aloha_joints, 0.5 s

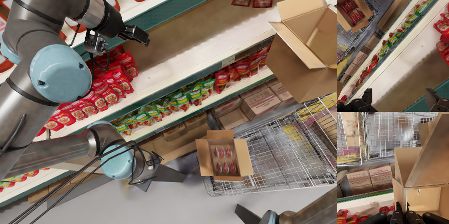R joints 78 -50 62 -108 -75 -51, 807 -303 172, 14 24 -96, -65 75 9, 5. L joints 71 -125 113 -103 -81 -15, 378 395 421, 46 1 -89, 2 100 2, 87. Camera 79 26 771, 27 37 -89, 45 -86 -23
[1.242, -2.189, 1.970, -1.803, -1.416, -0.264, 0.99, 1.362, -0.865, 1.083, -1.883, -1.304, -0.895, 0.06]

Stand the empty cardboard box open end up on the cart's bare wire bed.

[1.242, -2.189, 1.970, -1.803, -1.416, -0.264, 0.99, 1.260, -0.571, 1.077, -2.167, -1.290, -0.989, 0.00]
